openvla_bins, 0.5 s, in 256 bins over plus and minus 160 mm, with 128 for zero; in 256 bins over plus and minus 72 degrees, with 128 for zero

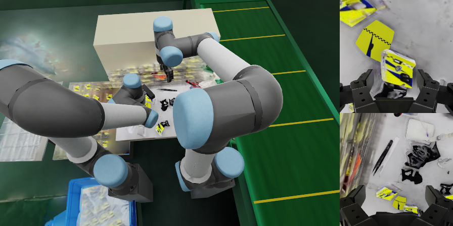R -22 -199 935, 2 48 88, 41 80 -45, 85. L -162 -4 1036, 2 48 88, 63 67 -38, 61. Camera 924, -1 -48 -88

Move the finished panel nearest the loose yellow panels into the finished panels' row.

128 128 128 128 128 128 255 128 129 128 128 128 128 176
